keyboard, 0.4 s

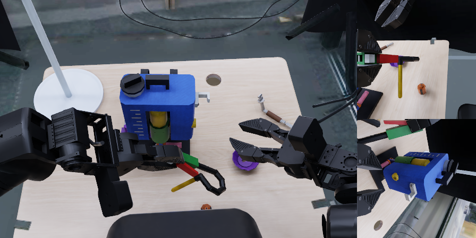R 137 684 391, -66 51 56, 55 -18 81, 36. L -8 682 332, 69 67 27, -68 73 -7, 20. Camera 906, 0 84 54, 100 0 0

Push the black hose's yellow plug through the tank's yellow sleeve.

R> a69 f24 s37 i5 q12 l11 x1 L> a39 r1 s11 i17 e6 j9 x20
